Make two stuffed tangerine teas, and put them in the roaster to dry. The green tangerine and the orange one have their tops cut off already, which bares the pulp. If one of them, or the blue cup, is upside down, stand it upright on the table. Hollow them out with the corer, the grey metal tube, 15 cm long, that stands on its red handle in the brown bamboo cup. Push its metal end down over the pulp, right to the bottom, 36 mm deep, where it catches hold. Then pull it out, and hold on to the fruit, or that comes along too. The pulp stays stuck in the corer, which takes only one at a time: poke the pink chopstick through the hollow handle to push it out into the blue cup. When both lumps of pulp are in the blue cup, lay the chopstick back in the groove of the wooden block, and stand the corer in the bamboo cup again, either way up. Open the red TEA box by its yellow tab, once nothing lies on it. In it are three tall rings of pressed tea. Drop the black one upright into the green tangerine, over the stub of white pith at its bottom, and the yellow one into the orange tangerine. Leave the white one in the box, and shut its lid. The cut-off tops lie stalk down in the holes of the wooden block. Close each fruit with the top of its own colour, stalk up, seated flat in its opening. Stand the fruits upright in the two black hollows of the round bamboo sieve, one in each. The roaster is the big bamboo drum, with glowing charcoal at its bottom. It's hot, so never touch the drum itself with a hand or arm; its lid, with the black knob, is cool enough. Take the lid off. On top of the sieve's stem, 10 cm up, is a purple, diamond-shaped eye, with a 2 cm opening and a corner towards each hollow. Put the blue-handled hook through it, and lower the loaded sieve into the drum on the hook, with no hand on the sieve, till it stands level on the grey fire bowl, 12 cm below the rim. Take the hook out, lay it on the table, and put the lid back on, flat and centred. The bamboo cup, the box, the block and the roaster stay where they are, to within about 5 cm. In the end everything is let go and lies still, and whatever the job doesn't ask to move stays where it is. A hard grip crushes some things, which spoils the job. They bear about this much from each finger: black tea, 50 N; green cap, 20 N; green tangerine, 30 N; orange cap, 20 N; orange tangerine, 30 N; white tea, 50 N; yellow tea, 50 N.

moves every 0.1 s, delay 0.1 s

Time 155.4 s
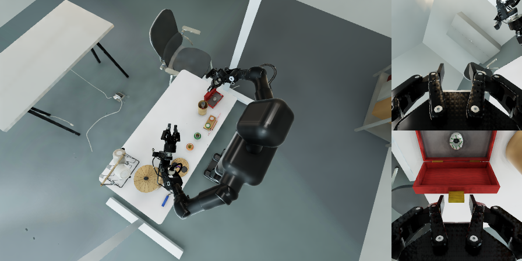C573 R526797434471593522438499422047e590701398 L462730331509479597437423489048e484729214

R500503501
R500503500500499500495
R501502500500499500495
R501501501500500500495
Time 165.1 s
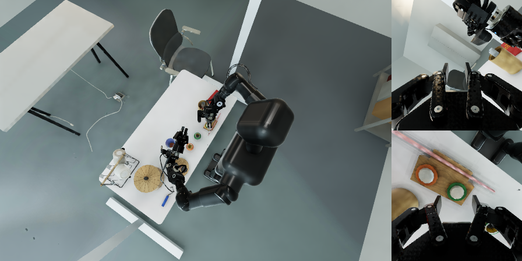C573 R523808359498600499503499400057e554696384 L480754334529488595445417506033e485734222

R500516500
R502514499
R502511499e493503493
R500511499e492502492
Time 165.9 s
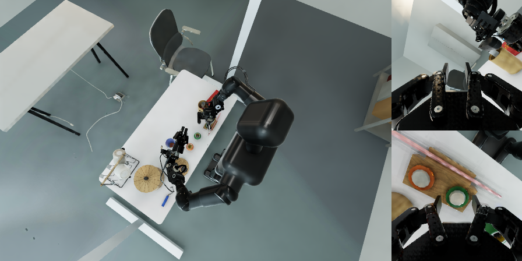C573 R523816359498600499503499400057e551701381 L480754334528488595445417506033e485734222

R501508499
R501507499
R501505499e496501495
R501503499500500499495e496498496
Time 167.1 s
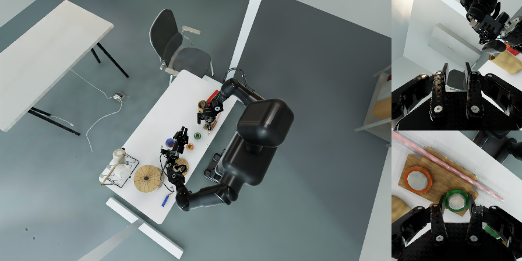C573 R523819359498600499504499400043e550702379 L480754334528488595445417506033e485735222

hold
R500500500500500500506
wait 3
R500486500 L510510500500501505500
R500472500 L520520500499502510500
R492468498497499506500 L527523499499504510500
R487470496494498511500 L528519499500505509500
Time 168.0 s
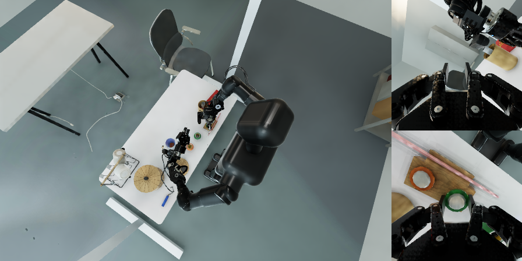C573 R523812358498600498504498400043e552697381 L485760333532492595454412508033e487736222

R485475495492499513500 L516510500500502505500
R483479495492499515500 L505503500e496496500
R484480494492498516500 Le493493501
R485479493491498516500
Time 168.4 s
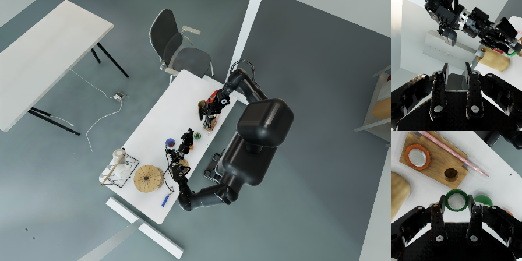C573 R517803356478597488509490401043e559691387 L491763333535494594460409509033e488737221

R485478493491498516500
R485478493491499516500
R487478492491499516500
R488477493492498516500
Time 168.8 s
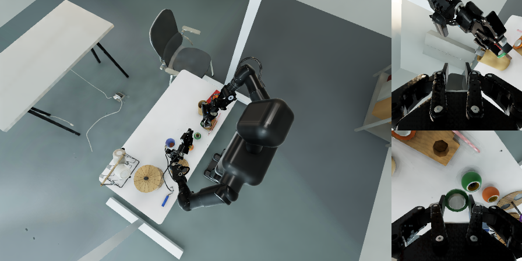C573 R510794353457587476516481403043e569689392 L490763333535494594460409509033e487736222

R489476493492498515500 Le494494502
R488476493491498515500 Le493493502
R489475493491498516500 L498498501
R490475494492499516500
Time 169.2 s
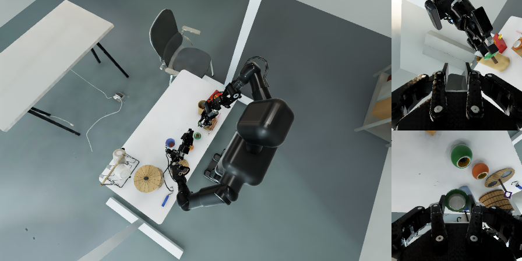C573 R504784349439571464526475407043e577689395 L490763333535494594460409510033e486735222

R491474493492499516500
R491473493492498516500
R493475494493498515500
R494480496494499512500
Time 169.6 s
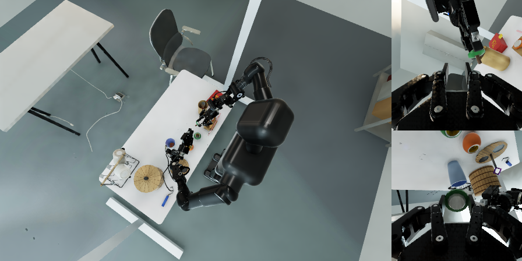C573 R500772346426550456535473410043e582691397 L490763333535494594460409509033e485735222

R496484497495499509500
R498491499498499505500
R498492499498500505500
R497490498497499506500
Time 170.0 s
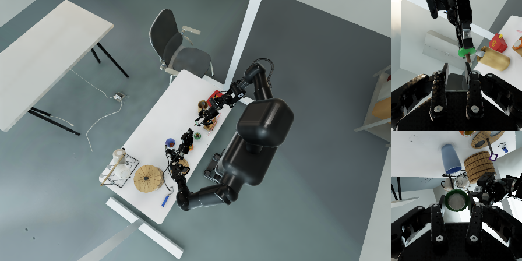C573 R499766345421539452540472412043e585693398 L490763333535494594460409509033e485735222

R498492498498499505500
R498492499498500505500e509508502 Le496496502
R498492498498500504500e510510502 Le496496502
R499494500498500503500
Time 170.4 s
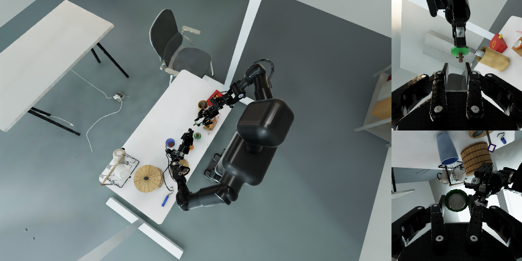C573 R498763344419531450543473414043e586695398 L490763333535494594460409509033e485734222

R499493499498500504500
R499495499499500503500
hold
Re504504500
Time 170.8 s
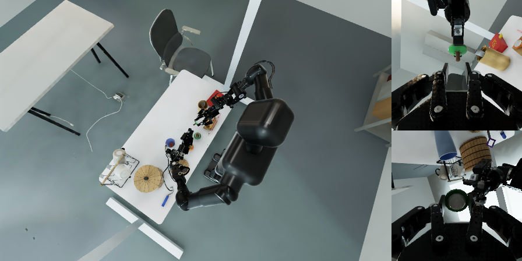C573 R497761343418528449544473414043e588697398 L490763333535494594460409510033e484734222

Re504504500
hold
hold
hold
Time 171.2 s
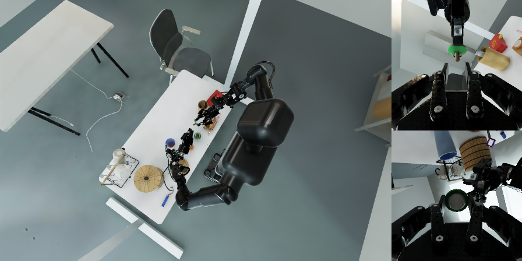C573 R497761343418527449544473414043e589698398 L490763333535494594460409509033e484734222

hold
hold
hold
hold
L503500508
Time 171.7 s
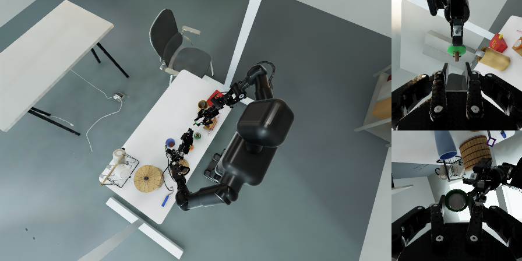C573 R497761343418527449544473414043e589698398 L490763333535494594460409509033e484734223

L505499515
L506499514500501499500
L505499512
L505500511
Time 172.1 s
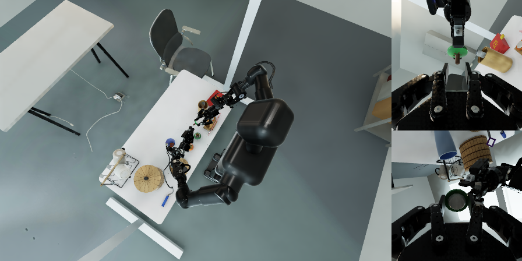C573 R497761343418527449544473414043e589698398 L492763337535494594460409510033e484734225

L505499511
L504500509
L503500508
L503501507
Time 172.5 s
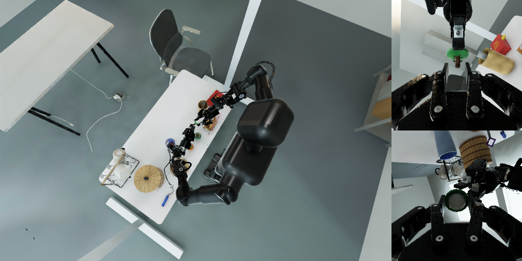C573 R497761343418527449544473414043e589698398 L493762341535494594459409510033e484735228

L503500507
L503500506
L502500504
L501501503
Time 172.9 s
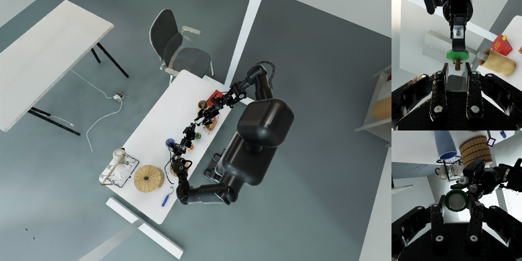C573 R497761343418527449544473414043e589698398 L494762343535494594459409510033e484736230

L501501502500500500495
L501501501500500500495
L501501501500501500492e497497503
L501501501500501500492e497497503
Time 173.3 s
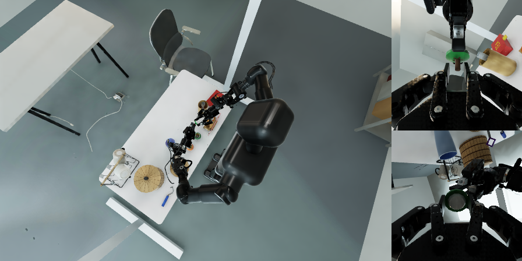C573 R497761343418527449544473414043e589698398 L494763343535494594459409510028e484736230

L500499501501500500492
L500499500501500500492
L501501500500500500492
L500500500500500500492
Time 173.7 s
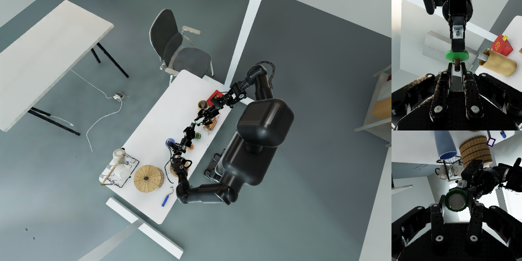C573 R497761343418527449544473414043e589698398 L494763344535494593460409509017e484735231

L500500500500500500494
hold
hold
hold
